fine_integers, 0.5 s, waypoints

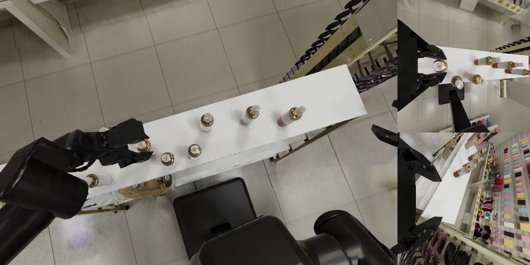R 261 -552 122, 71 39 -58, 47 -88 -2, 103. L 367 161 120, 1 -41 -91, -100 0 -1, 41. Camera 242 31 794, 17 -5 -98, -29 -96 0
26085,-55169,12188,-25285,-6185,-12876,10300,36719,16064,12045,19879,-19925,4394,4103

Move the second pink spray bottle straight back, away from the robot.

26085,-55169,12188,-25285,-6185,-12876,10300,43059,16448,10133,18392,-20988,4013,0
